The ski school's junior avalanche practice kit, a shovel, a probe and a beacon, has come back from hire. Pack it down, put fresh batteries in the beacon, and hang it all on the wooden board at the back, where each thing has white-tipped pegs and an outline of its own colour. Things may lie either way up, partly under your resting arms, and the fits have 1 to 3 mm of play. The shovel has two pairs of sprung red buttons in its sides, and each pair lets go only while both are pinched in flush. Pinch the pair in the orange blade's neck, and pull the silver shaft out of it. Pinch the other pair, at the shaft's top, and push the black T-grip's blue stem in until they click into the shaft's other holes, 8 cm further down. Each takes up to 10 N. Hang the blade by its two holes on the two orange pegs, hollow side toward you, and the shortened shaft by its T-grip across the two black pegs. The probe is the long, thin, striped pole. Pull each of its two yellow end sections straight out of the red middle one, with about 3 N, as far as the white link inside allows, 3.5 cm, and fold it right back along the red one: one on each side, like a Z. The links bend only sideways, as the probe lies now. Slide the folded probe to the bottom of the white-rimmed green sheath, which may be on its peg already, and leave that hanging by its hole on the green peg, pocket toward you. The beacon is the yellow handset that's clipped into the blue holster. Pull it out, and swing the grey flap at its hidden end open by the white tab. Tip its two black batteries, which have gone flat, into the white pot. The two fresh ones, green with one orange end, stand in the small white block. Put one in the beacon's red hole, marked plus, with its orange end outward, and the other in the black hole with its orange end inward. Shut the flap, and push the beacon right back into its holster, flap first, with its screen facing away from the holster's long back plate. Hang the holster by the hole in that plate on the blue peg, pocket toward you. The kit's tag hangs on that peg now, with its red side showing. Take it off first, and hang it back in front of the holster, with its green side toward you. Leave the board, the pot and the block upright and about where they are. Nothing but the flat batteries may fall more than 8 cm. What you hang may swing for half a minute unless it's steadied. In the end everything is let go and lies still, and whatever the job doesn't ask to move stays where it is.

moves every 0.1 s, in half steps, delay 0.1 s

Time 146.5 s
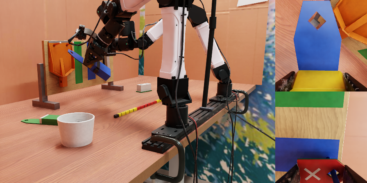C511 R453510578413505550495400502050 L453524513434571525493462592052

R502500496
hold
hold
hold
hold
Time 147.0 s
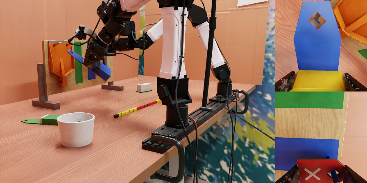C511 R453510578413505550495400502050 L453524513434571525493462592052

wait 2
R502500496
R507498495
R511498491
R513496489500498498490
R513496489
R515496491
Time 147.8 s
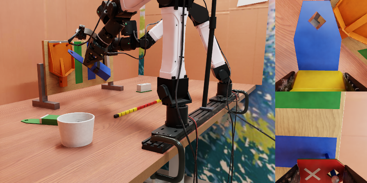C511 R456509576413505549496400502050 L453524513434571525493462592052

R515500491
R515500489
R513500491500498498490
R511500493
R506504497
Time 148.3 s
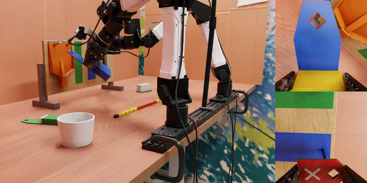C511 R459508574413505549495400502050 L453524513434571525493462592052

R500506498
R498508498
R498508500
R498508500
R498508500
R498508500
R498508500
R498506500
R498506500
R498506498
R498504500
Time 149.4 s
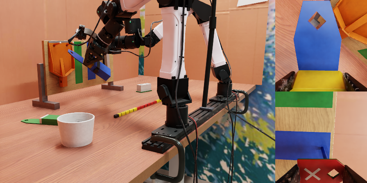C511 R459508574413505549495400502050 L453524513434571525493462592052

R498504498
R498504500
R498504500
R498504500
R498504500
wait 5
R511504493 L498498500495500508490
R522504484498498500490 L496494500491500513490
R541498474496488498490 L507494529481506530490
R554474467492476501490 L519498554473512548490
R558438500484464498490 L537506590464522557490
R555422534479454494490 L545516597458524562490
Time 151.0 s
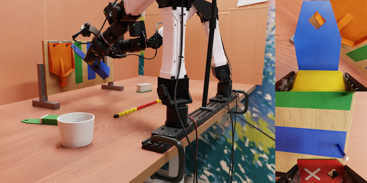C511 R466513569409516539485401504050 L456521526423556530509463593052

R559416578477456490490 L546520603453526566490
R557412592479458490490 L548522603451526566490
R547398593482464494490 L550524603451526566490
R543386595486470499490 L552526606453526564490
R531398573495484506490 L546526603460524556490
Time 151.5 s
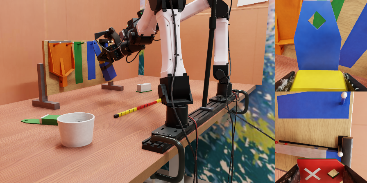C511 R481506595411540521464409520050 L466522555413522545542484589052

R517420554501496508490 L538526604467524551490
R504456524504498504490 L502506583481514532490
R499470512504498504490 L473482568494508518490
R495474510503498506490 L467462547505504509490
R497476512504498504490 L461460530510500505490
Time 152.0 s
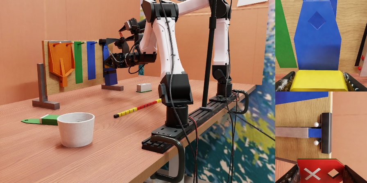C511 R483499600410539520465409521050 L468528570415512552552502585052

R497476512504500504490 L472472517506500505490
R497476512504500504490 L487482513
R497480510504500504490 L497486514
R499488506 L499484514
R500494502 L499484514
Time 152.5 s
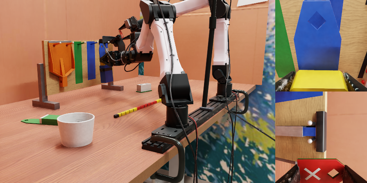C511 R483497602409537520466408520050 L464526570414510550551501586052

L499484514
L499486510
L499488506
L500494502
hold
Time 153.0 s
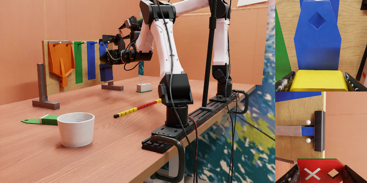C511 R483496602409537520466408519050 L464525572415509551552501586052

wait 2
L496496502
L493492505
L489486507
L487486507
L485492505
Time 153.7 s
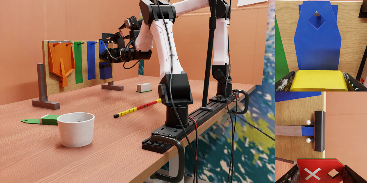C511 R483496602409537520466408519050 L463522573415508552552500586052

L488494503
L492500501
L496504500
L500506500
L500506500
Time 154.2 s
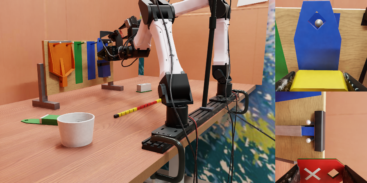C511 R483496602409537520466408519050 L462520574415507551552500586052

L500506500
L500506500
L500504500
hold
hold
hold
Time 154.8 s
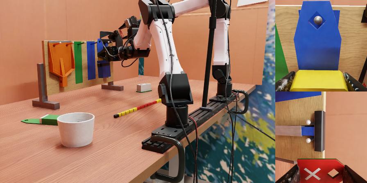C511 R483496602409537520466408519050 L462521574415509551552501586052

hold
L496502502498502500490
L493502505496504498490
L487502507
L485502507500500500490
L489502507
L489506507502498502490
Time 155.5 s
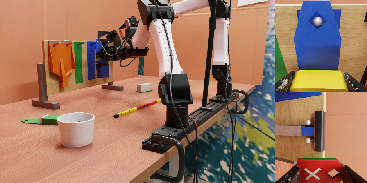C511 R483496602409537520466408519050 L459522575415510552552502585052

L487504507
L487500505
L487500507504498502490
L487498509504500504490
L489500509
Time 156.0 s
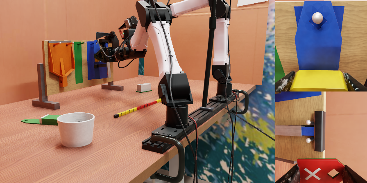C511 R483496602409537520466408519050 L457523576415509551552502586052

L487502509502500504490
L487500509
L489502509504500504490
L487500509
L487500509504500504490
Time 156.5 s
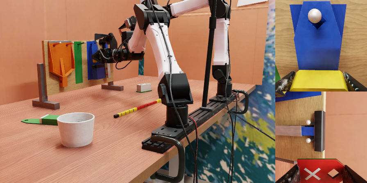C511 R483496602409537520466408519050 L454524578414507551551502586052

L489500507
L489502507502500504490
L487500509504500504490
L487502509
L489504505
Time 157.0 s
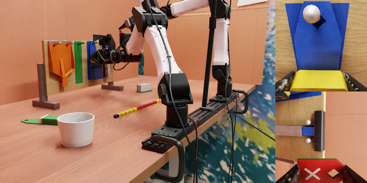C511 R483496602409537520466408519050 L451524580414504551551502586052

L494504503
L498504502
L500504502
hold
hold
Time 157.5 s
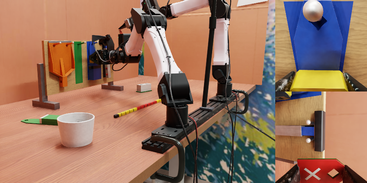C511 R483496602409537520466408519050 L451524580414504551551502586052

L500504502
hold
hold
hold
hold
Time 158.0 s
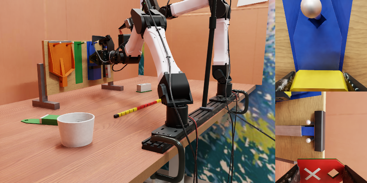C511 R483496602409537520466408519050 L451525580414503551551502586052

hold
R506494480492498503490 L500500500500500502520
R514488461485496507490 L500500500500500502520
R536476425475494510490 L502502498500498500517
R557464393469492513490 L502510496
R567458368464488515490 L513510489
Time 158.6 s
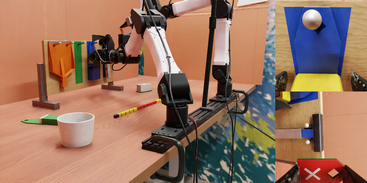C511 R487492595408534517471408526050 L451523580414502551551501586070

R570464362460486514490 L526510480496496500500
R568480364453482509490 L549512469498498498500
R566488364447478507490 L569512457501498494500
R564492364441474506490 L589494457512510485500
R564494362437470506490 L595470457524522476500
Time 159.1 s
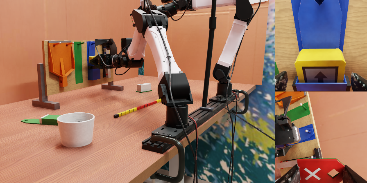C511 R500480569403524500478413544050 L458530576415506552552503585070

R557502369432462501490 L575464451532532459500
R550512376428456499490 L559474452534542445500
R535528395426454493490 L549484449532546439488
R527540408427450487490 L542492444532546437488
R511558427430448481490 L544498440529548434494
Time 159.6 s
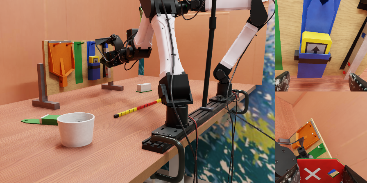C511 R508476549405511470471433568050 L468525566431519570565473571059

R502572440432448477490 L550500441525550434500
R486596454433448467490 L554498439525550434500
R475614467436448459490 L560498438525550434500
R465628472440448456490 L563502434523552434500
R460636474444448454490 L563504432521552434500
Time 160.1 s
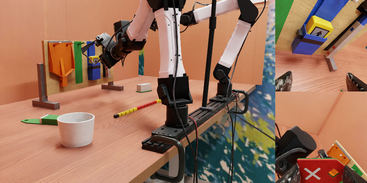C511 R501486542420499440445460574050 L471524553461528588563438548059

R456648476451450451490 L563504430521552434500
R452650477455454447490 L565502428521552434500
R450648473461456450490 L568504424519552432500
R445630470468460459490 L568502422519552432500
R449602469477466470490 L566500422517552429500
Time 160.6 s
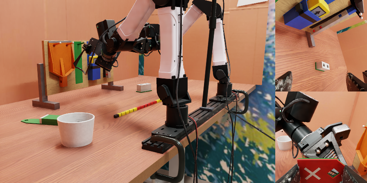C511 R487514541438498422422493562050 L474525539494524597541412524059

R457584472482472476490 L564498422517550427500
R476550480491482487490 L558502421515548427500
R489528485497490494490 L554516423510544423500
R499510488498494498490 L541532434503536428500
R501508488 L532538445501526434500
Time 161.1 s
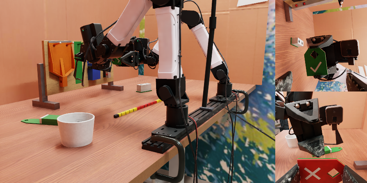C511 R480524539445497416416501555050 L476521526521506598512401504059

R503512488498496496490 L526532478501516454500
R503514486499496494490 L525532509497508466500
R503512486499496494490 L530530525494506475500
R503512486498496496490 L535526530493504485500
R505510490 L528522521495502489500
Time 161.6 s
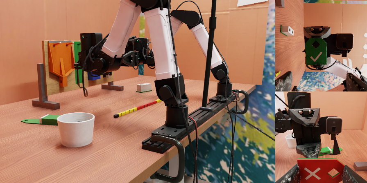C511 R480524538446497416416502554050 L478523526529499596500400499059

R504510496 L517518510497498494500
R502508498 L510518503495496491500
R502506498 L508518501495498491500
R502506498 L510518501495498491500
R502504498 L510518501495498491500
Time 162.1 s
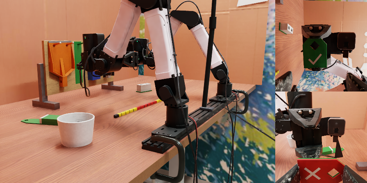C511 R481525538447497415415502553050 L479523527529499596501400498059

R502504498 L510518501495498491500
R502504498 L508514501497498494500
R502504500 L504508500
R502504500 L502504500
R502504500
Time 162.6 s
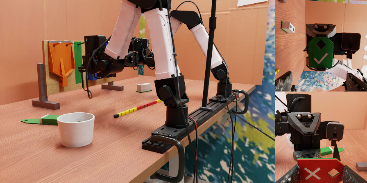C511 R481525537447497415415502553050 L480525527528500596497400500059

R502504500
hold
hold
hold
hold
L497498512500494502500
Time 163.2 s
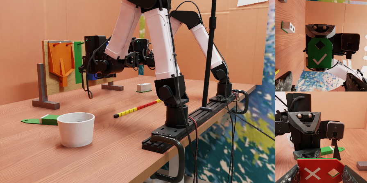C511 R481525537447497415415503553050 L480525527527500596497400500059

L494496523500486504500
L500494540500486504500
L507494551499486506500
L509492547500492504500
L506492541502496504500
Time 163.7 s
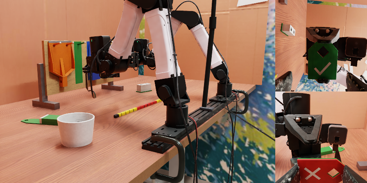C511 R481525537447497415415503553050 L484527535524502597496400503059

L499488530
L495488526502498504500
L492480519503500506500
L488480515503500506500
L489480511505500507500
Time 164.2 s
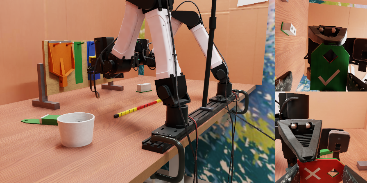C511 R481525537447497415415503553050 L485528538524503597495400504059

L489482509505500507500
L489480509505500507500
L489480509505500507500
L491482507503500506460
L496490504502500504460
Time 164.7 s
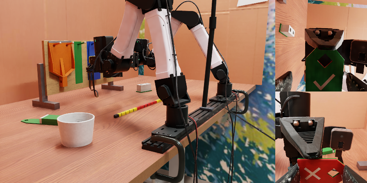C511 R481525537447497415415503553050 L484526539524501597497400502039

L498496502500500502462
L498498500500500502464
L498498500500500502464
L498498500502500502464
hold
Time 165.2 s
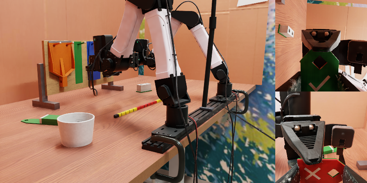C511 R481526537447497416415503553050 L484526539524502597497400502037

hold
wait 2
R500498498502498500520
R500498500502498500520
R500496500502500502513
R498492500
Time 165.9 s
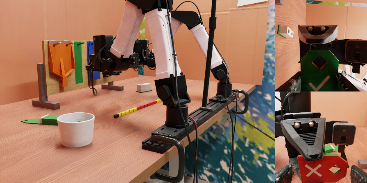C511 R481526537447498415415504552069 L484525539524501597499400501037

R498492500
R498492500
R504492504500498500500
R509494507
R523496528498496496500
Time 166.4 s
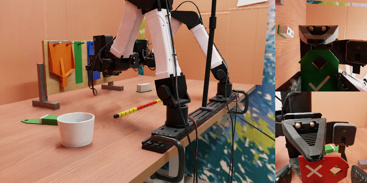C511 R481526537448498415415504552069 L484525539524501597499400502037

R537496550497496494500
R541496570496504496500 L494500503499494506490
R540498578496510496500 L485498505501488514490
R535500570493526491500 L473496513497474532490
R532500565489542489500 L464490521493462548490
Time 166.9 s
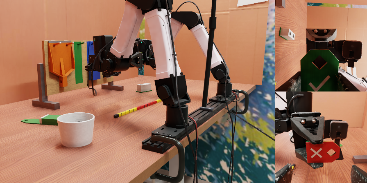C511 R487527549445497417417504555069 L482528540520504598501400504037

R540500564488556483500 L461470526492454563490
R541502574486566477500 L457450528491450575490
R544504579489570471500 L455444526489448575490
R546508581493570469500 L455450524487448573490
R550508579499570470500 L456452520485448571490
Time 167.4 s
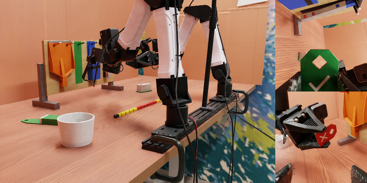C511 R498528559420505441444526579069 L479527547491518598532407520037

R552510580505568468500 L458454516483446569490
R554512580508566465500 L460452514483446569490
R554514580512562465500 L461450510481448568490
R558516582514560461500 L461450508479448566490
R560520582516560457500 L463456508479448566490
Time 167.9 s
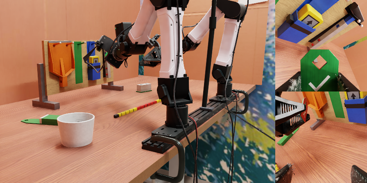C511 R511530569409531474486537592069 L475521553459519589558429541037

R562514585519558454500 L467466511476448564490
R557500590525556454500 L469482511472448562490
R557486594529552455500 L471486511470448561490
R559486594529548453500 L473484511470450561490
R561488590527544448500 L475484512468452561490
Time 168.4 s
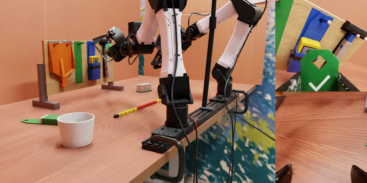C511 R525535579425566502527529592069 L473515560433505574567460563037

R562488587528540444500 L479488514464452561490
R558490582526534444500 L482490518464454559490
R559496578522530442500 L485492525462456559490
R544496563517522453500 L485496529469464549490
R529494549511516467500 L485496535476470542490
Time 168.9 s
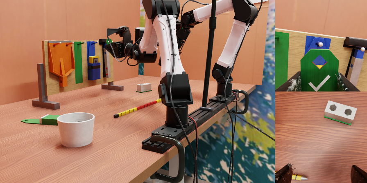C511 R537535589457588519550506586069 L471510568419483556558492581037

R513492531508510483500 L469500533485482527490
R502492518503504492500 L457502532493492513490
R499494514 L458504522497496506490
R499494512 L455502512
R499494512 L469506507
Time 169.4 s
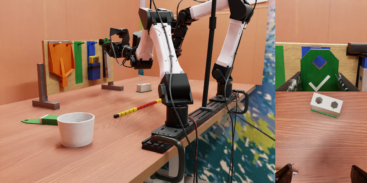C511 R538535591463591521552501585069 L464510573416475549551498586037

R499494512 L485508507
R499494512 L495508508494502501490
R499496508 L497508508494504501490
R501498506 L495508508494502501490
R502498504 L495508508494502501490
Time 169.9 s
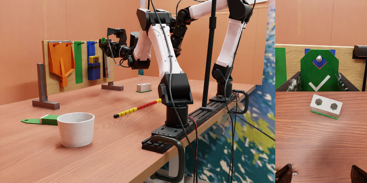C511 R538534592464591521552501585069 L463510573416475549551499586037

L495506506
L496504502
hold
hold
hold
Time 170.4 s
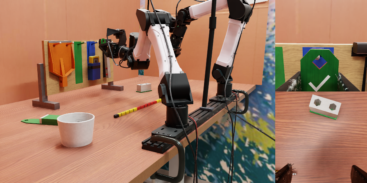C511 R538534593464591522552500585069 L462510574417475550551501586037

hold
L494502503
L485500507500502500490
L479500506
L476500504
L486498503
